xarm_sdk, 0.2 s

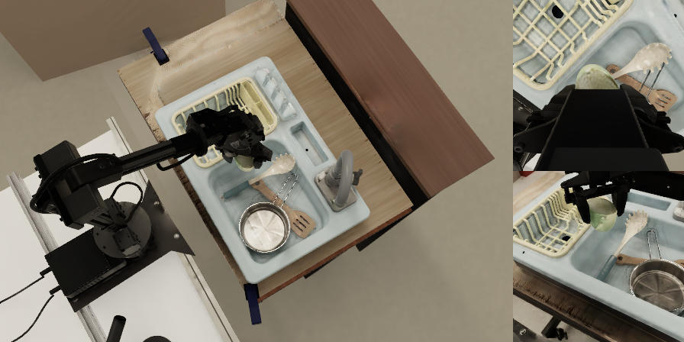R 253 -14 147, 2 0 -100, 70 -71 1, 43. Camera 110 -278 1031, 16 25 -96, 84 -54 0
arm.set_servo_cartesian([253.4, -13.9, 146.8, 179.2, -0.6, 44.5])
arm.set_gripper_position(652)

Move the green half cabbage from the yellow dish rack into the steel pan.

arm.set_servo_cartesian([244.1, -47.1, 139.1, 179.8, -0.4, 38.0])
arm.set_gripper_position(408)
